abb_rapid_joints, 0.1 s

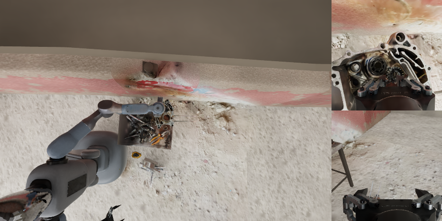R joints -113 76 72 137 19 -31 -39, 299 -320 154, 78 24 -57, 30 -95 2, 103. L joints 2 -45 19 -49 -147 6 -76, 610 495 40, 16 7 -98, 98 -8 15, 23. Camera 623 353 1362, 0 10 -99, 100 2 0
T_ROB_R: MoveAbsJ [-113.0,75.7,71.8,136.5,18.9,-31.1,-38.7], vmax, fine, tool0;
T_ROB_R: g_MoveTo 103.4;
T_ROB_L: MoveAbsJ [2.4,-45.4,18.9,-49.5,-147.3,6.0,-76.4], vmax, fine, tool0;
T_ROB_L: g_MoveTo 23.5;

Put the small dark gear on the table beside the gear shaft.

T_ROB_L: MoveAbsJ [2.5,-45.8,19.1,-48.4,-147.0,6.4,-75.7], vmax, fine, tool0;
T_ROB_L: g_MoveTo 24.0;
